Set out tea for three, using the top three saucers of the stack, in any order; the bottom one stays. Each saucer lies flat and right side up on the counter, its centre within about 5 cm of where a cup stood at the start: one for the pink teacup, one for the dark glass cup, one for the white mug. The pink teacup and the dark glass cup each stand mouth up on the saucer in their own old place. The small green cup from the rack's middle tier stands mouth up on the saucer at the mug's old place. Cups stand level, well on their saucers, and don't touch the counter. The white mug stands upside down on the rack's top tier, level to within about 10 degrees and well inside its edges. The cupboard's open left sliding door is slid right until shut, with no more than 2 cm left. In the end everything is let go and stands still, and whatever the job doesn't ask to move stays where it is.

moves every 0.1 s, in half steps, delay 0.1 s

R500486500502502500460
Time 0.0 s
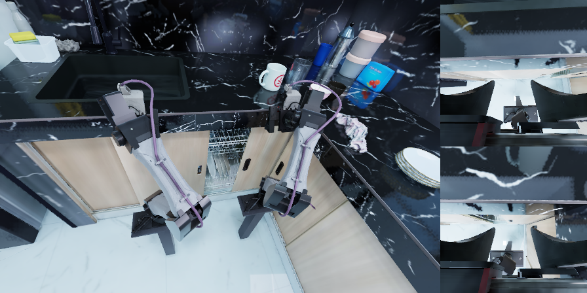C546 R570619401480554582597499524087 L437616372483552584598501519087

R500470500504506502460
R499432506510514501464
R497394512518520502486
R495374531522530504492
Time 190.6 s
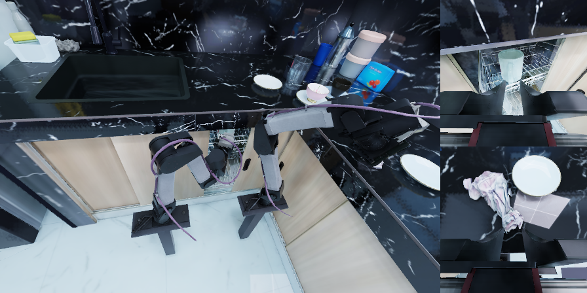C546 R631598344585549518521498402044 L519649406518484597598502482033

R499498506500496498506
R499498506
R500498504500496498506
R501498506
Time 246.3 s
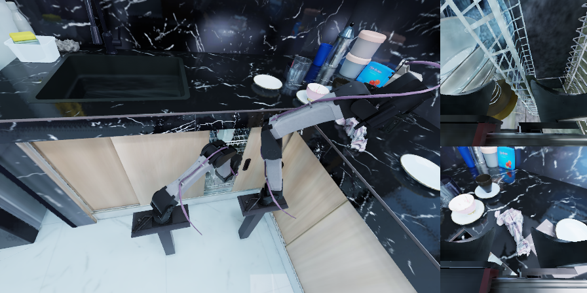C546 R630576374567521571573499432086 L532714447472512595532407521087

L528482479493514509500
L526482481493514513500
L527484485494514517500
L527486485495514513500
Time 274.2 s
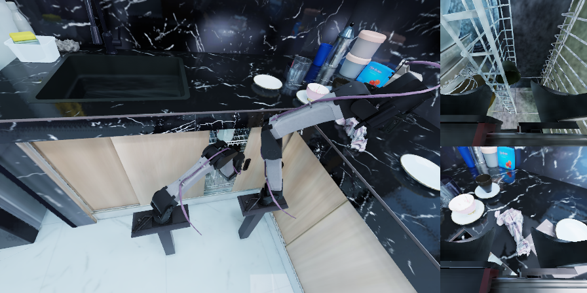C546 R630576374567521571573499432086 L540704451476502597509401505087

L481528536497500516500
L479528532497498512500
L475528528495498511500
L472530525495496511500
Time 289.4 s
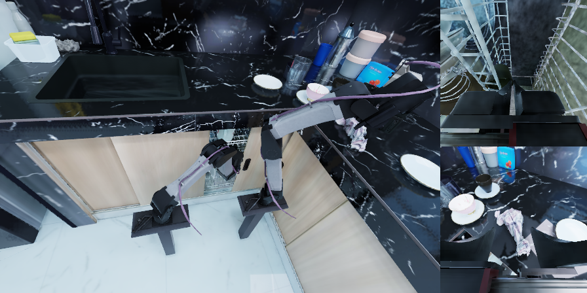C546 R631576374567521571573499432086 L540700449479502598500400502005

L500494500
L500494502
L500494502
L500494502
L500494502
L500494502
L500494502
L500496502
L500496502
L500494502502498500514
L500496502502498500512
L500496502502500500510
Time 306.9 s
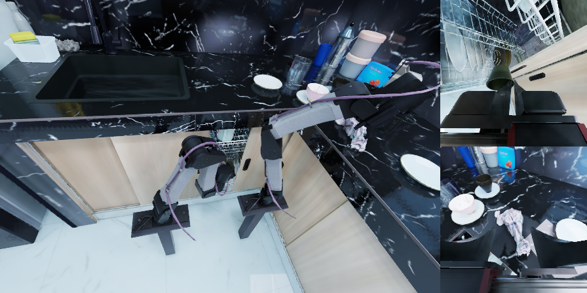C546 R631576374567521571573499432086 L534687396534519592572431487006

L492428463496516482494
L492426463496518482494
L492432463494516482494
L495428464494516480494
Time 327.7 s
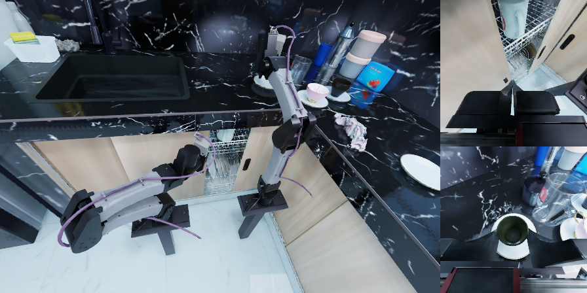C546 R566585461547524585588496452061 L496660384542532585588507454000

L480602506502504548500
L483600510506504548500
L480594506504504544500
L474606500500506548500
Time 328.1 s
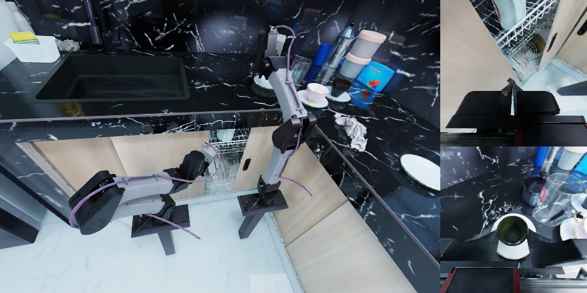C546 R566585461547524585588496452061 L497672387538535586584525453000

L474600504502506548500
L474592502502506546500
L467592495498504546500
L467576493500504538500
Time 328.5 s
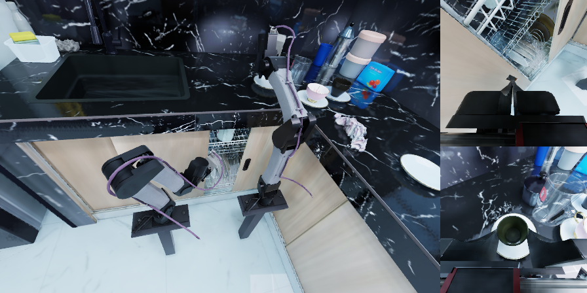C546 R566585461547524585588496452061 L496685390534539585576542450000

L469564493499502532500
L469558489499502530500
L469550489498502526500
L471542489496500522500
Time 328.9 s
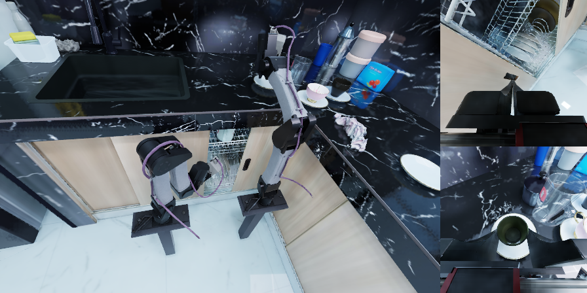C546 R566585461547524585588496452061 L496692391532541585569552449000

L471536489496500520500
L475530490497498516500
L475530490499498516500
L475532490497498516500
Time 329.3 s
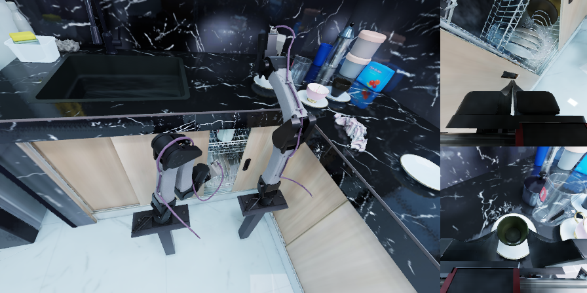C546 R566585461547524585588496452061 L495696392531543585564556448000

L475528490497498514500
L477520490497498512500
L479514490499496508500
L481510490499496506500
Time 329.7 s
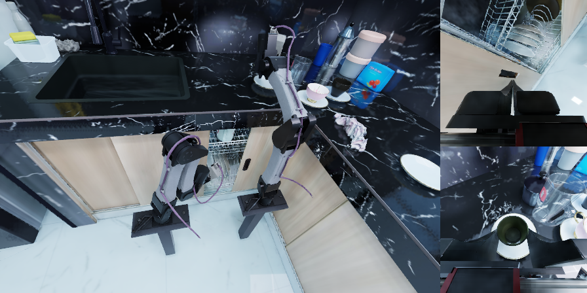C546 R566585461547524585588496452061 L494698392530544585562559448000

L479512490497496506500
L479510488497496508500
L481510490497496506500
L487508493
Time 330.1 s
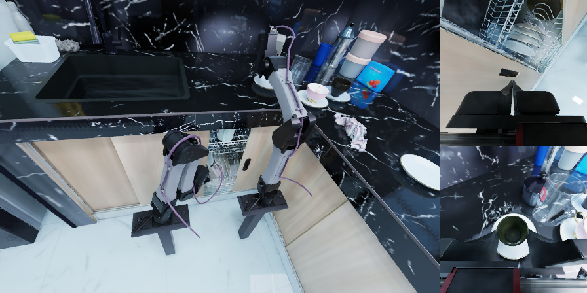C546 R566585461547524585588496452061 L493699391529544585561560448000

L493504495
L498504496
L500502498
hold
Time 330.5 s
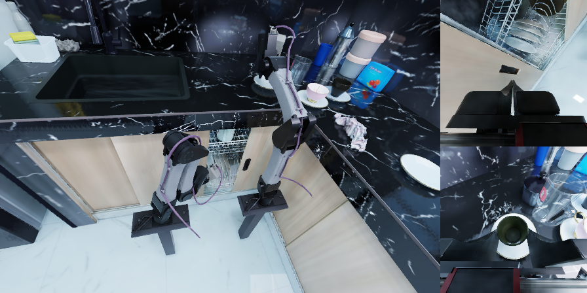C546 R566585461547524585588496452061 L491699391527545585561560449000

hold
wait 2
R502506504
R505510508
R509524515
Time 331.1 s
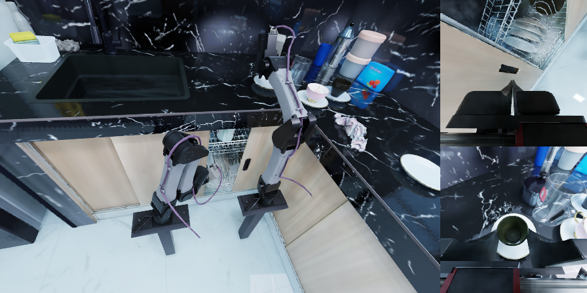C546 R566585461547524585588496452061 L491700391526546585561560448000

R512538519
R511542513
R509536505
R510526501
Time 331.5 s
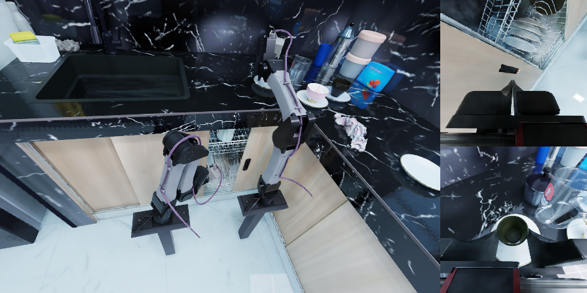C546 R567590464548524585588497452061 L491700391526546585561560448000

R510526497
R511520493
R511512489
R513510485
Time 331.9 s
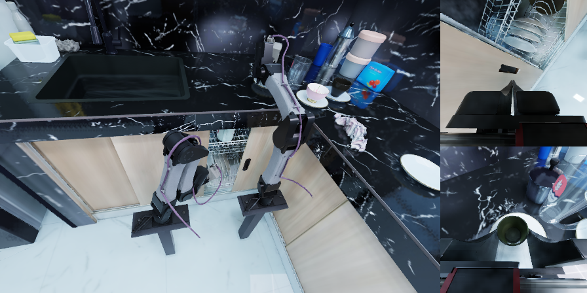C546 R567595467547525585588496452061 L491700391526546585561560448000

R511510485
R511508485
R509506485
R509504485
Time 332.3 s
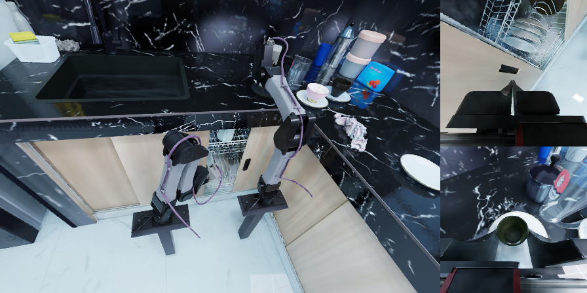C546 R567597466547524585588497452061 L491699391526546585561560449000

R509504487
R509504487
R509504487
R509504487500500498520
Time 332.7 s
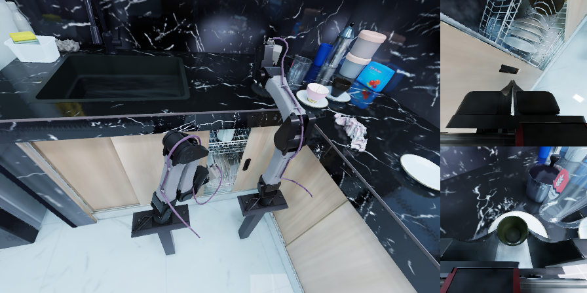C546 R567597466547524585588497452061 L491699391526546585561560449000

R507504491498500498520
R504502496498500498515
hold
hold
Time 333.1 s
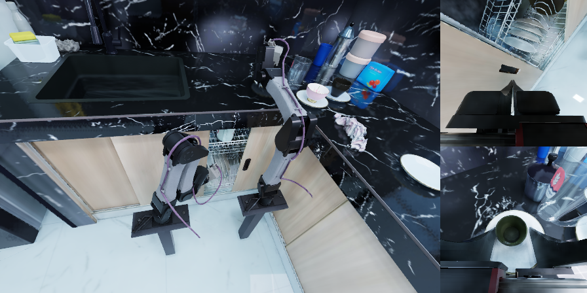C546 R568597465547524585588496452080 L491699391526546585561560449000

hold
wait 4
R497498492
R493496487
R483490473
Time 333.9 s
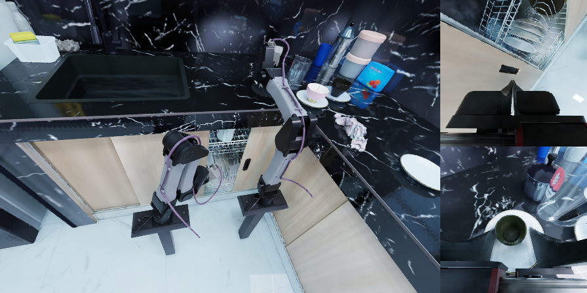C546 R568597464548524585588496452080 L491699391527546585561560449000

R474486460
R463482451
R465476445
R468468441506506501500
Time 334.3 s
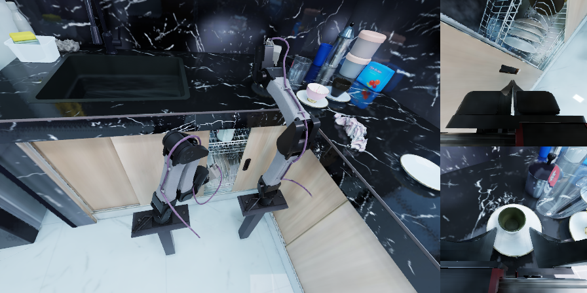C546 R565595459545525586589494455080 L491699391527546585561560449000

R470460440508508503500
R480458454510508503500
R486450461513510507500
R491450465513510507500
